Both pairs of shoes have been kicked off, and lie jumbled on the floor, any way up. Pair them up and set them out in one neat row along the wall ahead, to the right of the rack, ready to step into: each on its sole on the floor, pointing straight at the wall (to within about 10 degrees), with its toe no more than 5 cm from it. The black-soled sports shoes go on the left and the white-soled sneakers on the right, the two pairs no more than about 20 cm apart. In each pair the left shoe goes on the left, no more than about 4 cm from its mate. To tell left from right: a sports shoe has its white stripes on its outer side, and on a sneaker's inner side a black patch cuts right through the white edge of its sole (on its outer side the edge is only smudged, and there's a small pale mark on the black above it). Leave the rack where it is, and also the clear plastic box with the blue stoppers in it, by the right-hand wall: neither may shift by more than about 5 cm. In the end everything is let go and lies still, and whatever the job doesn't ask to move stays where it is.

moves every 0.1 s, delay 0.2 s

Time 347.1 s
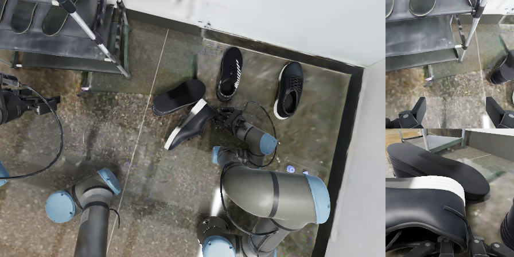C585 R520761296432551553564506576019 L389667290515588545597497474088

R500484500498500498490
R500484500498500497490
R500483500498500497490
R501483500498500497490
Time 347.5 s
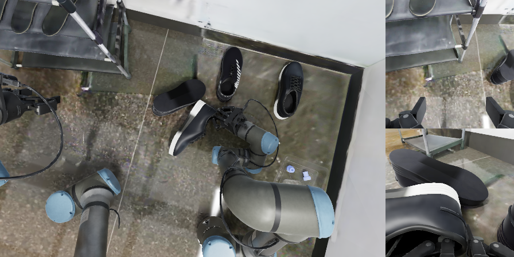C585 R520756296434553552564506576017 L389667290515588545597497474088

R501483500498500497490
R501483501498500496490
R500482501498500496490
R500486501498500497490
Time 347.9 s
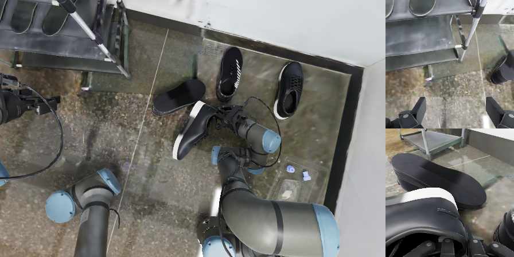C585 R520750296436558551565505576016 L389667290515588545597497474088

R501486500498501498490
R501486500498502497490
R501482500497502496490
R501482499497502496490
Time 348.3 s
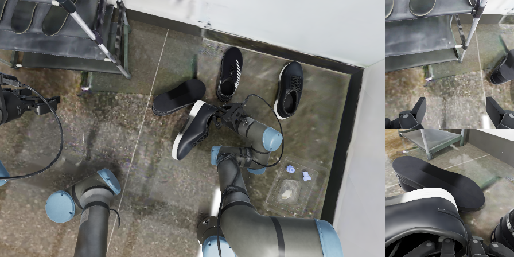C585 R520745296439562549565505575016 L389667290515588545597497474088

R502482499497502496490
R502482500497503496490
R501485500497502497490
R501485500497503497490
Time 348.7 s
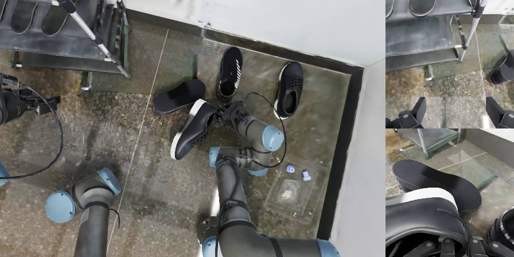C585 R521739295443567548568505573016 L389667290515588545597497474088

R501485498497504497490
R502482498497506496490
R502482498497506497490
R502483498497506497490
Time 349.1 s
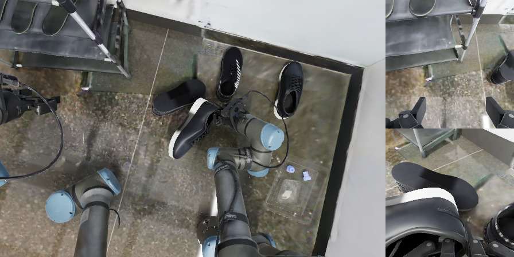C585 R521734295449572547571505570016 L389667290515588545597497474088

R502485499498504497490
R502485498497506497490
R502484497497507497490
R502482496496509497490
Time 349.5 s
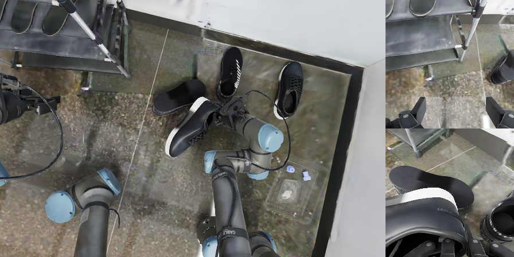C585 R522729294455576548576505565016 L389667290515588545597497474088

R503483496497508497490
R502487497498506498490
R502487496498508498490
R502486495497510498490
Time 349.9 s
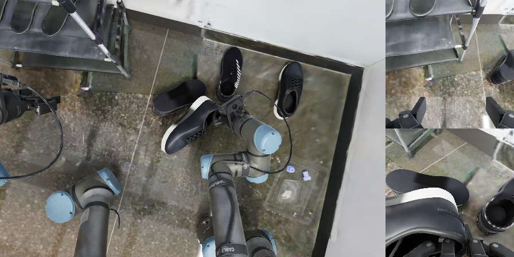C585 R523724292463579548582504556016 L389667290515588545597497474088

R502483494496513497490
R502488496497509498490
R502488495497510498490
R504488494497512499490
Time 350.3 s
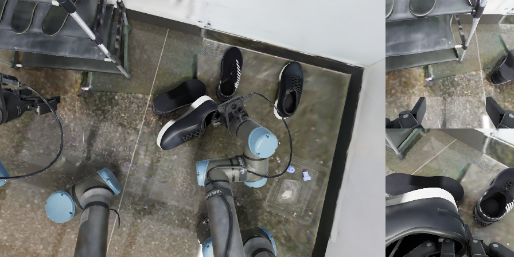C585 R524719291472583549589504545016 L389667290515588545597497474088

R503485493497514498490
R506487494496515498490
R509488493495517498490
R508492495496513499490
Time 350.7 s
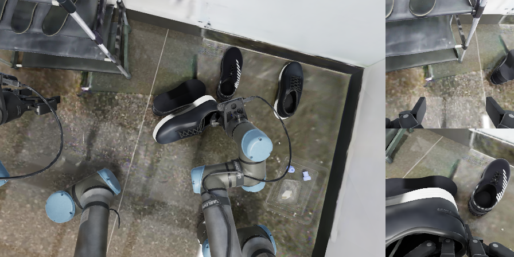C585 R525715288481585548595503531016 L389667290515588545597497474088

R509495496496513500490
R512497496495515500490
R510496497496513500490
R510497497496513500490
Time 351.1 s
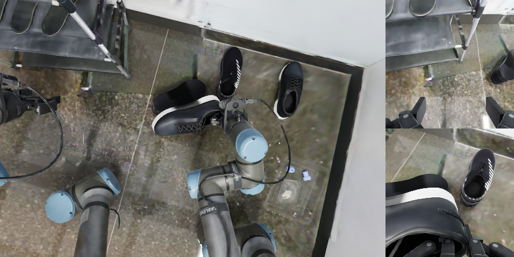C585 R529713286491589545599503513016 L389667290515588545597497474088

R511498497495515500490
R515497496494521501490
R515497495494521501490
R515498495494521501490
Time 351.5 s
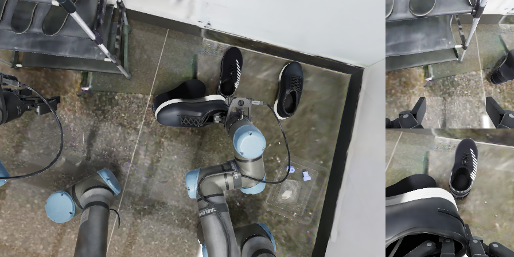C585 R533713285500592540600503493016 L389667290515588545597497474088

R516498495493521501490
R515498496493521502490
R514498497493521503490
R513498498494521503490
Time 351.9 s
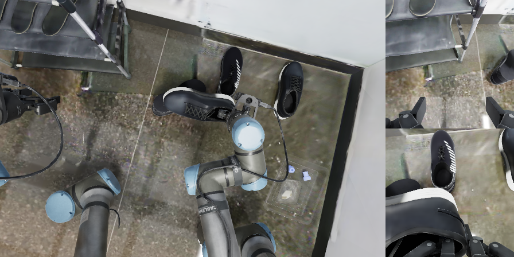C585 R539712283508595531594503466016 L389667290515588545597497474088

R513498498494521504490
R512498498495521504490
R511499499495521505490
R510499499495521505490
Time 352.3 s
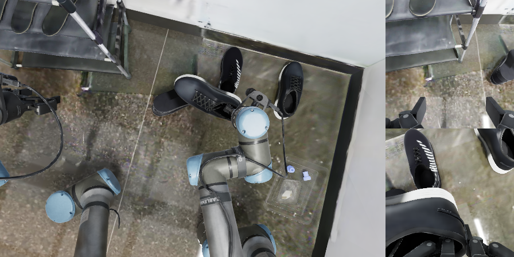C585 R543712282511597520581502442016 L389667290515588545597497474088

R511499499495521505490
R511498499495521505490
R510498501496521505490
R509498502496522506490
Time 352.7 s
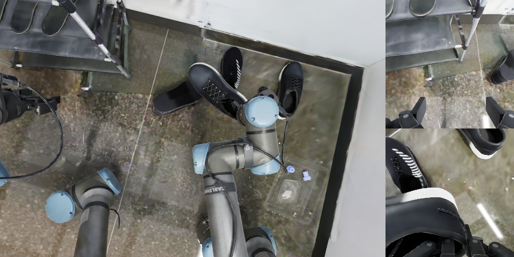C585 R547712281509599510563502422016 L389667290515588545597497474088

R509499503497522506490
R509499503498521507490
R509499504498521507490
R509499504498521507490
